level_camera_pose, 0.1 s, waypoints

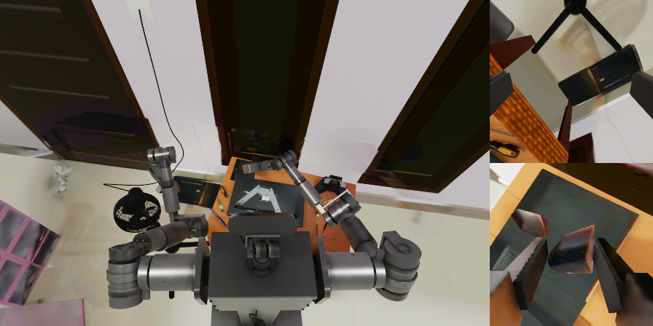R 6 1337 833, -37 81 46, 91 23 34, 31. L -385 1262 655, 1 100 -1, -73 2 68, 80. Camera 1380, -2 84 54, 100 2 0
R501834458463581546591523534031 L404816414501600499427502568080

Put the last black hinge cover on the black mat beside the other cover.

R501837458463581545591524533029
